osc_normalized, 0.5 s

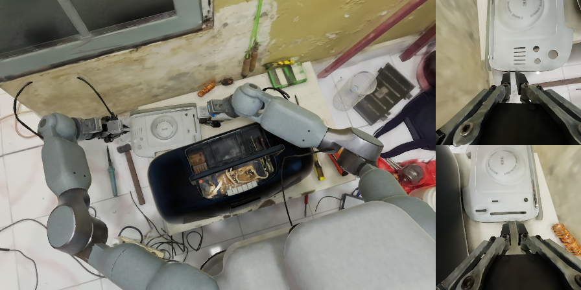R 528 96 24, 20 49 -85, 98 -14 15, 11. L 569 367 25, 13 -51 -85, -97 10 -21, 11. Camera 133 140 1192, 24 -7 -97, -27 -96 0

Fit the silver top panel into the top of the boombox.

[0.029, 0.024, 0.058, 0.000, 0.000, 0.000, 0.79, 0.039, -0.022, 0.045, 0.001, 0.001, 0.001, 0.79]
